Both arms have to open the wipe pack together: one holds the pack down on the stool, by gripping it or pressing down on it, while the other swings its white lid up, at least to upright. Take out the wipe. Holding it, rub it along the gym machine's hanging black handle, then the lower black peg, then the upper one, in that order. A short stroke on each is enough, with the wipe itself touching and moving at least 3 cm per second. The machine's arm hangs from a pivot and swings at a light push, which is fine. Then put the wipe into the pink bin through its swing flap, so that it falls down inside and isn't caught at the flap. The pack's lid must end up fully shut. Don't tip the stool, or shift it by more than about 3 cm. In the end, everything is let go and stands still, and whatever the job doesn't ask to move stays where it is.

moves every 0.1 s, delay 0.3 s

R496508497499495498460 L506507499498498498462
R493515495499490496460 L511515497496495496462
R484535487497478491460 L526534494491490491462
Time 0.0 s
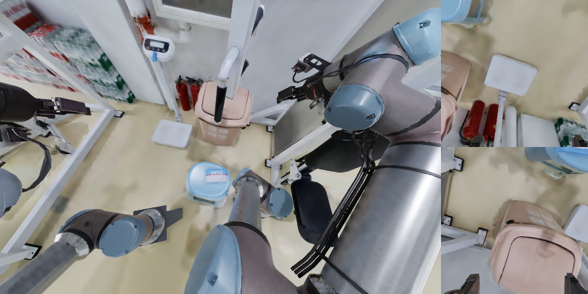C566 R570594344489589545401497483087 L389589311491587549402500483087

R476551481496468487490 L539551491487485486490
R468568476495457483460 L552567488482480481471
R463579472494450480460 L560578486479477478486
R460586469493446478460 L565585485477474477500
R459589467493444477460 L568588484476473476500
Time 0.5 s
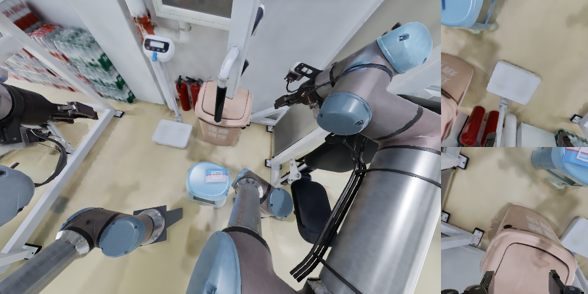C566 R566601342488590541405502469053 L394595310494590544403505476057

R458591466493443477464 L569589483476473476500
R458591466493442476478 L570589483476473476500
R458592465493442477491 L571589483476473475500
R457592465493441477493 L571589483476473475500
R456592463494441479500 L571589483475472475500
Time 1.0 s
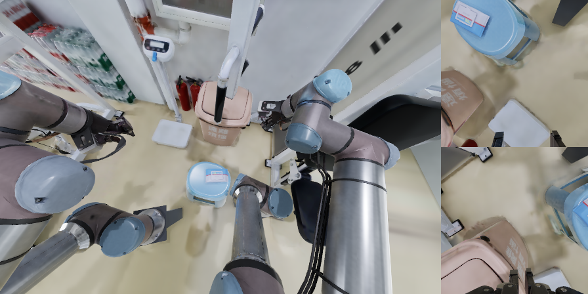C566 R555626333490595529438517423008 L413620306509597522416519449050

R455591460494440481500 L571589483475472475500
R454590456494440484500 L571589483475472475500
R453589453495441487500 L571589483475473475500
R450587453495441490500 L570588483476473475500
R447585454495441493500 L570588482476473475500
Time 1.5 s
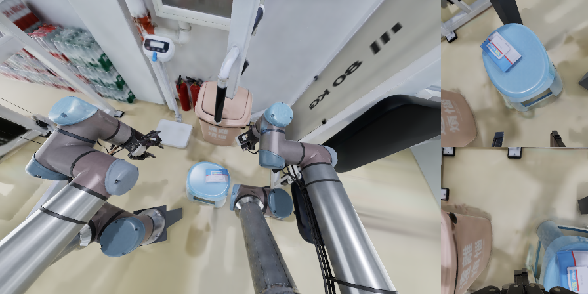C566 R542653322498598519498519402000 L435647302531595504441523423050

R445584452494441494500 L569588482476474475500
R445584451494441495500 L568588482477475475500
R446583447494441495500 L565589482480479476500
R448583445494442496500 L563591483482483477500
R452582442494443496500 L561595484486487478500
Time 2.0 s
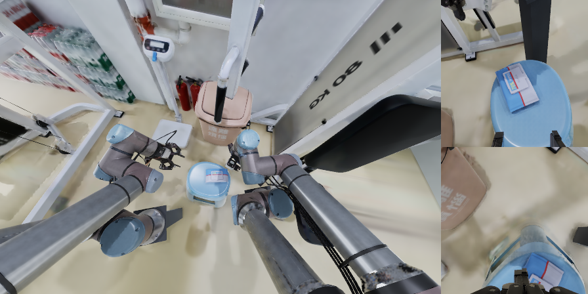C566 R526680309499599512557511419000 L457674299555583494470513405050

R455580441494444496500 L560601484488491478500
R462573445494449496500 L555599484491494479500
R469565449495454497500 L551596484493496481500
R477551459496464497500 L541583484495498484500
R484539468497472498500 L531567485497499487500
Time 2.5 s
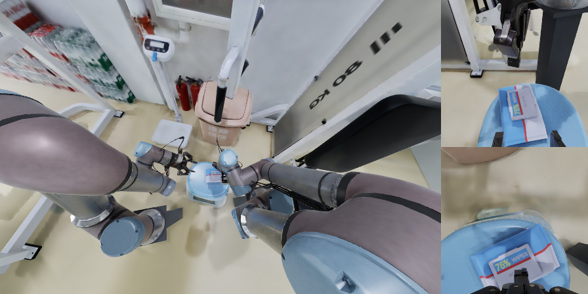C566 R511704293498600505594503465000 L473697297572569493487503401050

R490525479498482499500 L518544487498500492500
R494515488499489499500 L510526492499500495500
R496508494499494500500 L505514495
R498504497 L502507498
R499502499 L501503499
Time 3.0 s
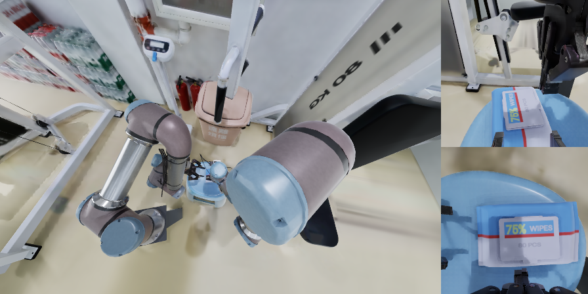C566 R504719282500600501600500501000 L485719294581557492490500400050

hold
hold
hold
hold
hold
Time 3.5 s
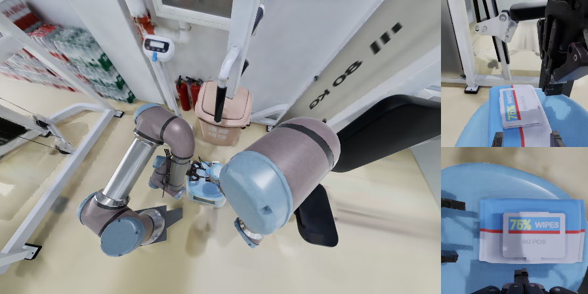C566 R504720280500600500600500505000 L486721293582556492490500400050

hold
R504505503 L506500499
R508510506 L512500498
R513517508 L520502497
R516522509 L525504496
R514522507 L523511497
R510520505 L520517498
R506516503 L513519499
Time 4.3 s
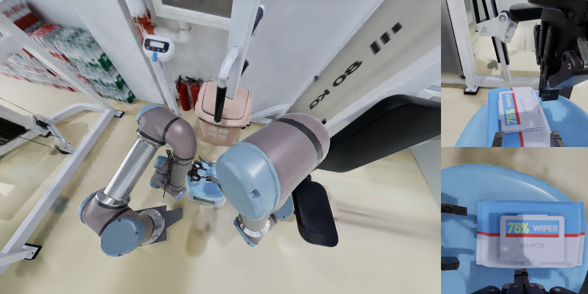C566 R505723282500600500600500505000 L488721292583556492490500400050

R504513501 L508519499
R502509500 L504515500
R501505500 L502510500
R501503500 L501506500
L500503500
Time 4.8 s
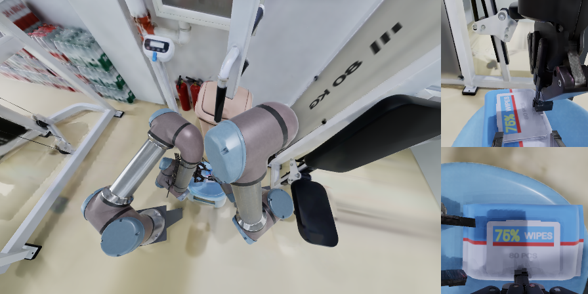C566 R508728283500600500600500504000 L494726292583556492490500400050

hold
hold
hold
hold
hold
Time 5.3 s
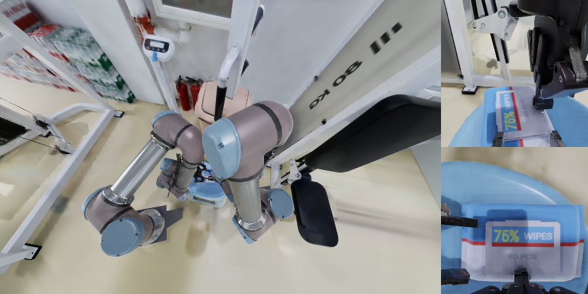C566 R508729283500600500600500504000 L494728292582556492490500400050

R501499496 L500502500
R501498492500501500500 L500504501
R501499488 L500506501
R501499485 L501507501
R501499488 L500505501
R501500491 L500504500
R501500494 L500502500
R501500496
R500500497
R500500498
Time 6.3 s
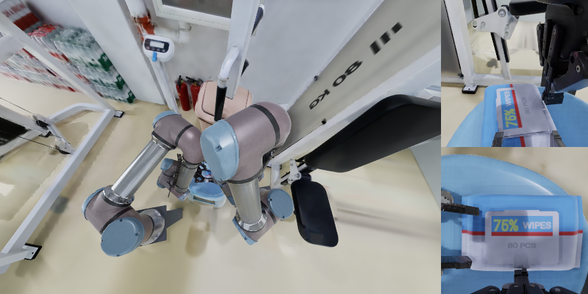C566 R508729280500600500600500504000 L494729292583556492490500400050

hold
hold
hold
hold
hold
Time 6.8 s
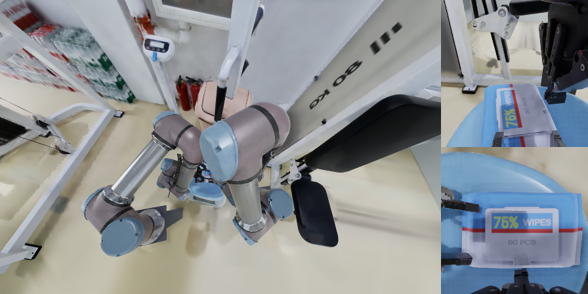C566 R508729280500600500600500504000 L494729292583556492490500400050

R501503500
R501505500
R501507501
R500507502 L500501500
R500505503
R500504504
R499502505
R499501505
R499500505
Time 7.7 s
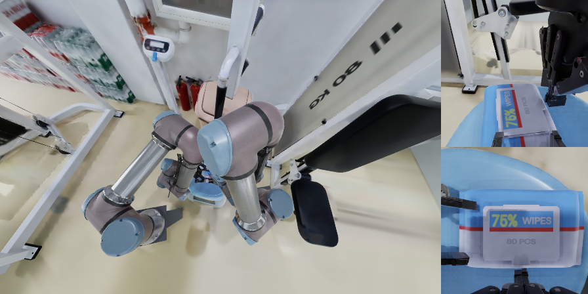C566 R509730279500600500600500504000 L494729292583556492490500400050

R500499504
R500496504
R500493504
R500488505
R500484505
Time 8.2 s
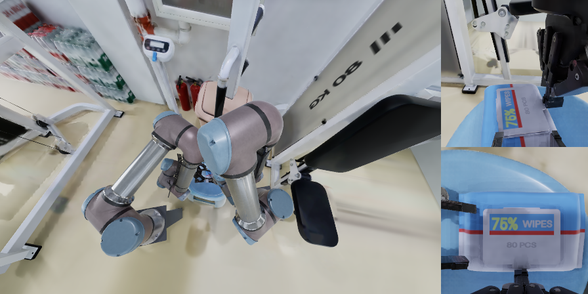C566 R508731280500600500600500504000 L494729292583556492490500400050

R500487501507500498500
R500491497514500497500
R500500496524500495500
R499507497531500494500
R499509502534500494500
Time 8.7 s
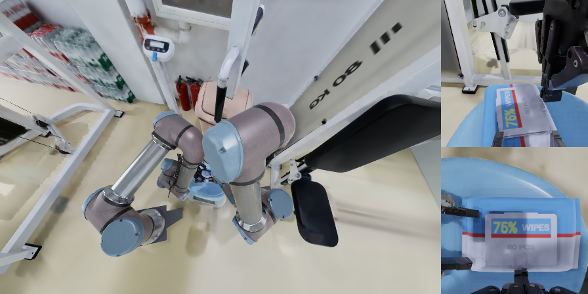C566 R508728281500600501600500504000 L494729292583556492490500400050

R499509507535500495500
R499497511527500497500
R499486512518500498500
R499476516510500499500
R499471520505500500500
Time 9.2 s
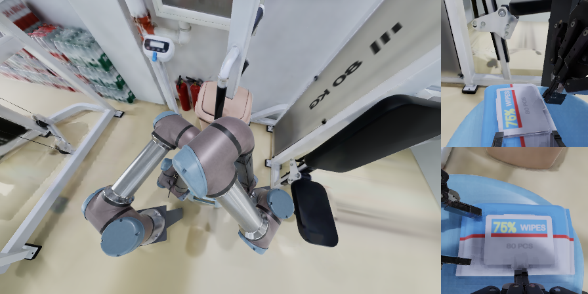C566 R509729281507594533600492502000 L494729292583556492490500400050

R499470528501500500500
R499472534497500501500
R499478540493500502500
R499483544489500502500
R499491546486500503500
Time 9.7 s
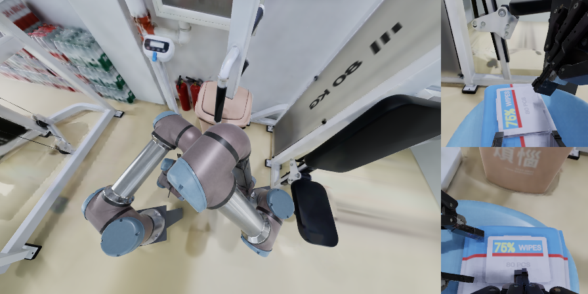C566 R508723286508591541600491502000 L494729292583556492490500400050

R498497546484500503500
R499502541482500504500 L497495500501500504500
R499506536481500504500 L494489499501500507500
R500498531482500505500 L490481499502500513500
R501489526483500505500 L488474498502500517500
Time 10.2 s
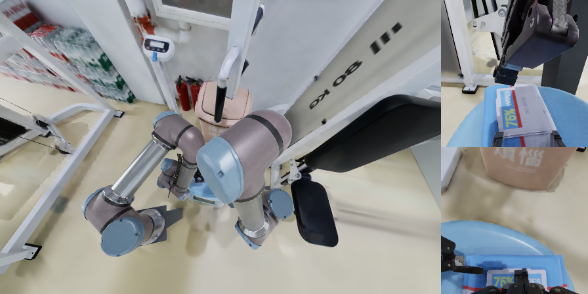C566 R508719298506595530600493503000 L494729292583556492490500400050

R510483529486500505500 L492477499502498524464
R518481532488500504500 L496482499502497530464
R535485544491500503500 L503489499502495538464
R550490555493500502500 L507494499502494545490
R563494565494500501500 L510497499502493549473
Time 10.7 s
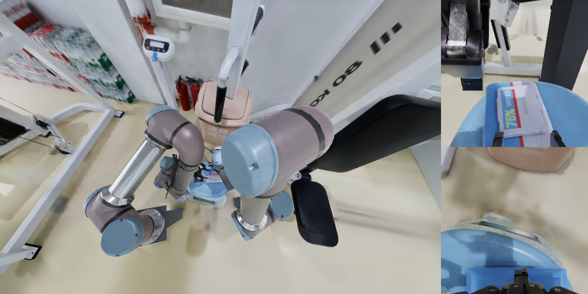C566 R508718307502599512600497504000 L492724292574567493491500400050

R572497571495500501500 L510498499503492551487
R570498568495500500500 L510497499503493547500
R566499563496501500500 L509496499503494543500
R553500550497501500500 L508495499503495534500
R541500538 L506495500502496526500
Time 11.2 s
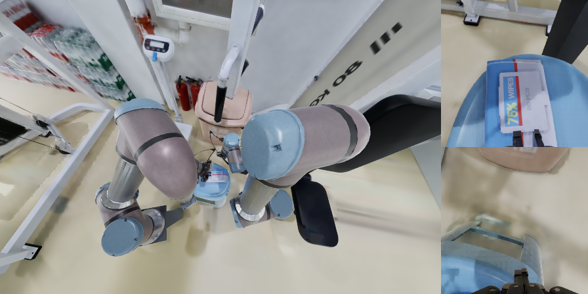C566 R523715324500600504600499504000 L495724292537593497498498400014

R527500525 L504495500502498517500
R516500515 L503496500501499510500
R509500509 L502497500501499505500
R504500505 L501498500
R502500503
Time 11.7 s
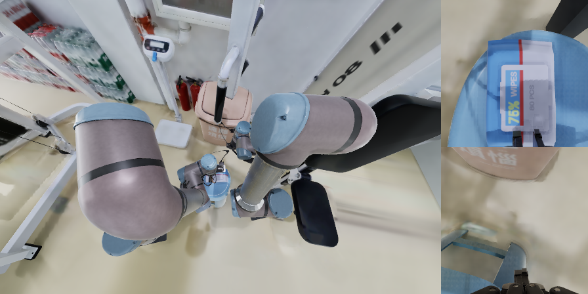C566 R537715338501600501600499503000 L497723292503600500504500400014

hold
hold
hold
R499500498
R499500498
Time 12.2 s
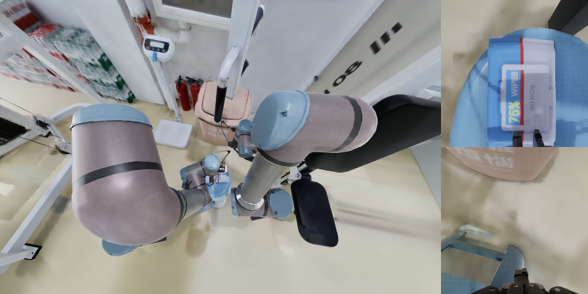C566 R539715340500600501600500503000 L497723292500600501504501400014

hold
hold
hold
hold
hold
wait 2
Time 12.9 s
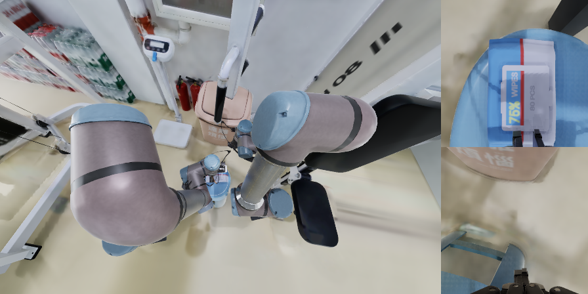C566 R539715339500600501600500503000 L497722292500600501504501400014

R495499495 L498500500499501497535
R489498488 L497499499499502494535
R476497472 L494498499499503486535
R464495457 L492496499499505479535
R452494443 L489494499499506470527
R444492432 L487492499499507464513
R439493424 L485490499499508459500
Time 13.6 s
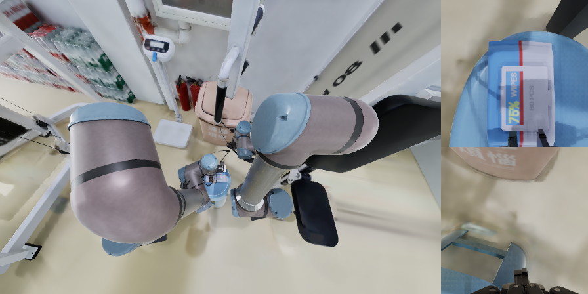C566 R536715337500600501600500503000 L497722292506600500503500400030

R438493420 L484488499499509457500
R444500414 L486490499499508456500
R452506409 L489494499499507457500
R465514409 L494500499498505460500
R476521410 L499506499498503463500
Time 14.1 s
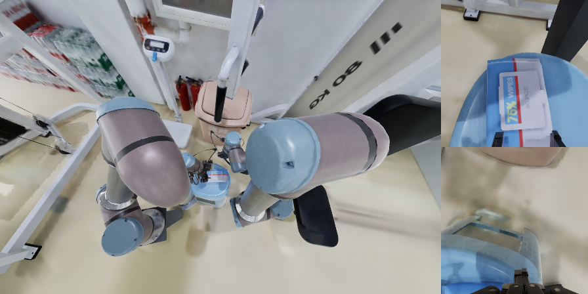C566 R520713317500600501600500503000 L493720292542591497495498400050

R485524421 L503510499498502469500
R491525432 L505513499498501474500
R496527451 L505516499499501482500
R498528466 L505517499499500488500
R500528479 L504517499499500493500
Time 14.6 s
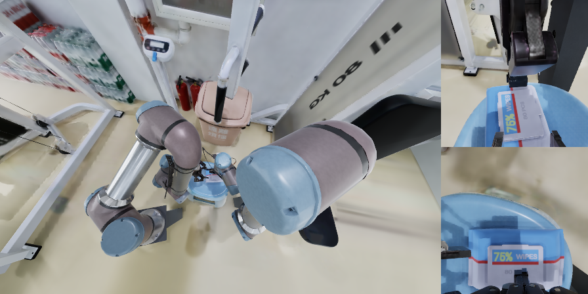C566 R509717291500600501600500503000 L492721292574567493490500400050

R500526488 L504516500500500496500
R501520493 L503512500
R501513496 L502508500
R501508498 L501505500
R501504499 L501503500
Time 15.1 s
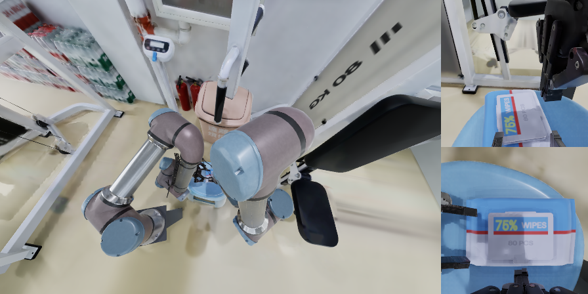C566 R508725280500600501600500503000 L494725292582557492490500401050

R500502499 L501502500
hold
hold
hold
hold
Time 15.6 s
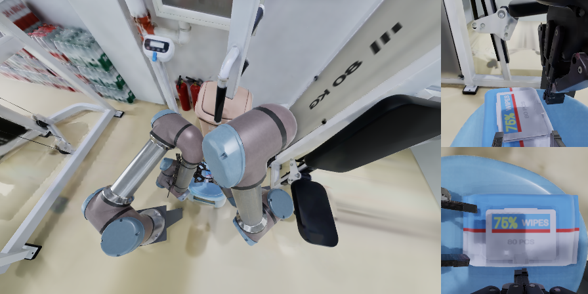C566 R508727280500600501600500503000 L494727292582556492490501401050

hold
R500501500 L500501500
R501502500 L500503500
R501504500 L500505500
R500505501499500500500 L500506500
R500505501 L500506500
R500504501 L500507500
R500503501 L500505500
L500504501
L499502501
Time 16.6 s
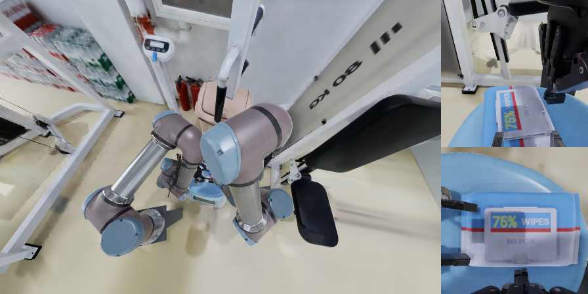C566 R509728280501600500600499503000 L494728292582556492490501401050

hold
hold
hold
hold
hold
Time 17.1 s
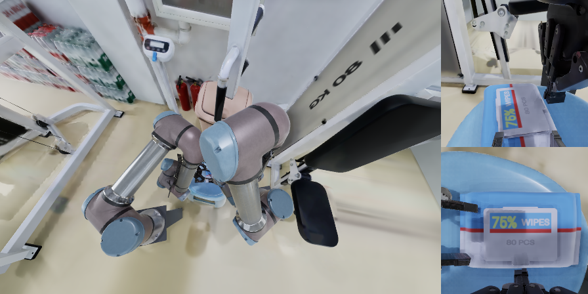C566 R509729280501600500600499503000 L494729292582556492490501401050

L500501500
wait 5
R500502500
R500504500
R500505501
R499506501
R499505503
R499504504
R500503504
R500502504
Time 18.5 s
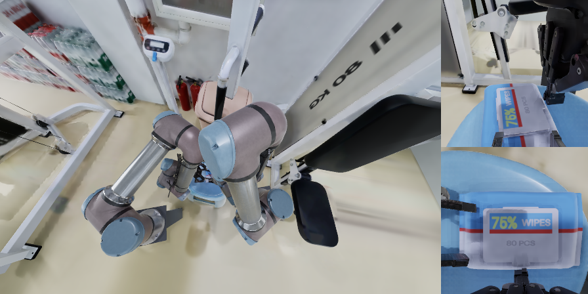C566 R509730280501600500600499503000 L494729292582556492490501401050

R500501503
R500500503
R500496503
R500493504
R500488505
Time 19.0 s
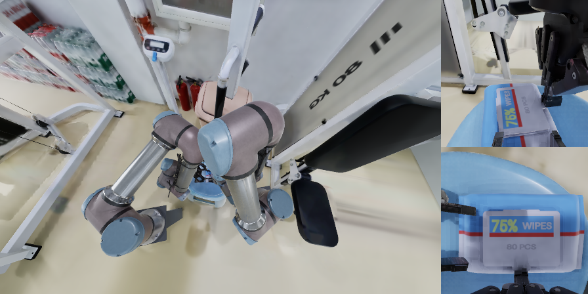C566 R508731281501600500600499503000 L494729292582556492490501401050

R499483506
R499486502507500499500
R499491497514500498500
R500500496524500496500
R500508496531499495500
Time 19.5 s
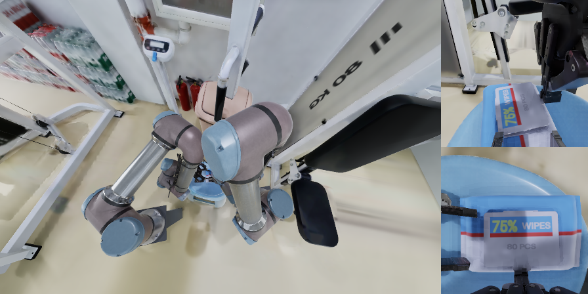C566 R509728282501600500600499503000 L494729292582556492490501401050

R500510501534500494500
R500509506535500494500
R500497510526500496500
R499486511518500498500
R499477516510500499500
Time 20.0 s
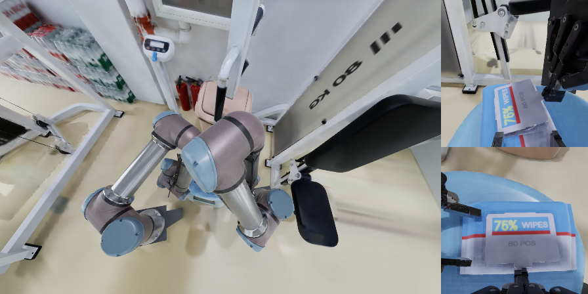C566 R509729281505597523600494503000 L494729292582556492490501401050

R499471520505500500500
R499471527500500500500
R500473534497500500500
R500479539493500501500
R499483544489500502500
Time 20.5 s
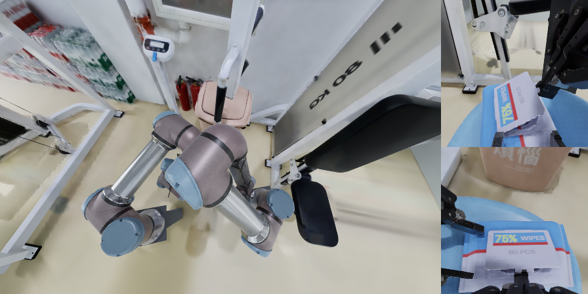C566 R508725285507591541600491502000 L494729292582556492490501401050

R499491545486500503500
R499497545483500504500
R499503540482500504500 L497495499500500503500
R499507535481500504500 L494489499500500507500
R501498530482500504500 L491481499500500513500
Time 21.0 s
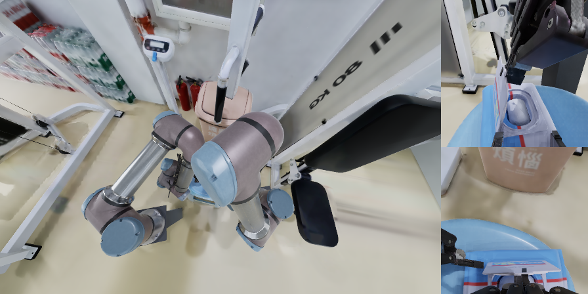C566 R508719296507594533600492502000 L494729292582556492490501401050

R502489526483500505500 L489473499501499517500
R510484528486500504500 L493476499502498524464
R518481531488500504500 L497481499502497530464
R535485543490500503500 L503489499502495538464
R550490554492500502500 L507494499503494545490
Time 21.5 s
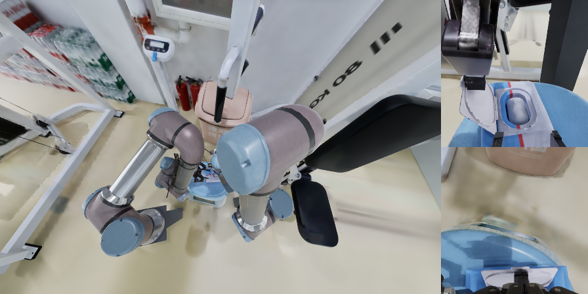C566 R508719307503599515600496503000 L492726292577563492490500400050

R563495564494500501500 L510497499503493549473
R572498570495500501500 L511497499503492551488
R570499567495500501500 L511496499504493547500
R565500562496500500500 L511495500504494543500
R552501549496500500500 L509494500503495534500
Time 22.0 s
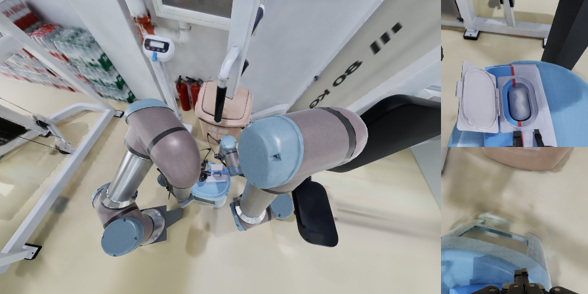C566 R518715320501600505600499503000 L494724292546589496496497400014

R541501538 L507494500503496526500
R527501524 L505495500502497516500
R516501515 L504496500501498509500
R509500508 L503497500501499505500
R504500504 L502498500
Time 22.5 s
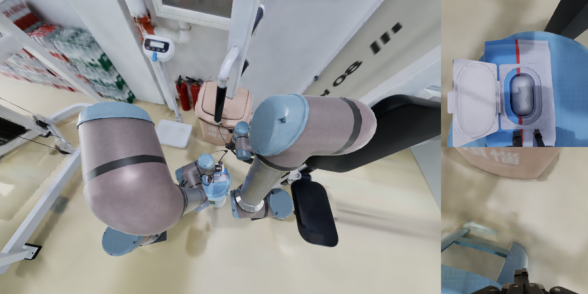C566 R536715337500600501600500504000 L496723292506600499503499400014

R502500502 L502498500
L502498500
hold
hold
hold
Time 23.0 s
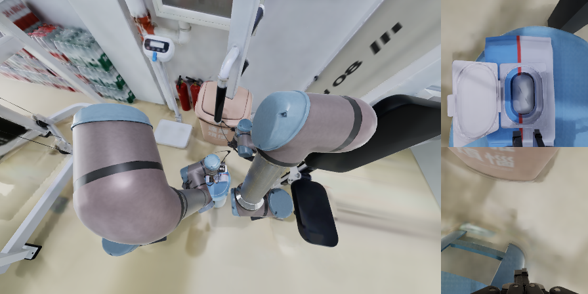C566 R539715340500600500600500504000 L497723292499600500504500400014

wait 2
L506503501
L512506501
L524511502500499500500
L534515502500498500500
L532518502
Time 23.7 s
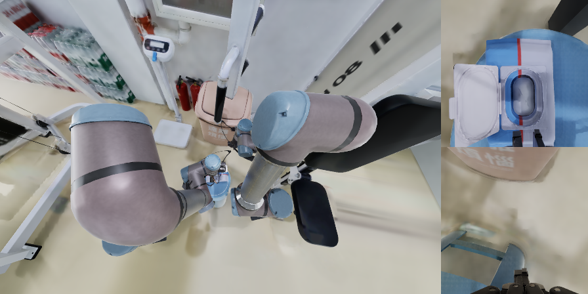C566 R539715340500600500600500504000 L498722292500600501504501400014

L528520502
L518521501
L511520501
L506518500
L503515500
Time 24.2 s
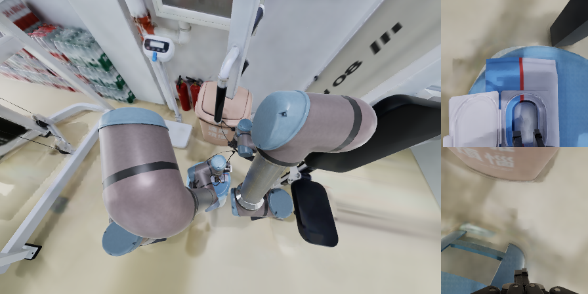C566 R539715340500600500600500503000 L506726293500600501505501400014

L501512500
L500511500
L500508500
L500506500
L500503500
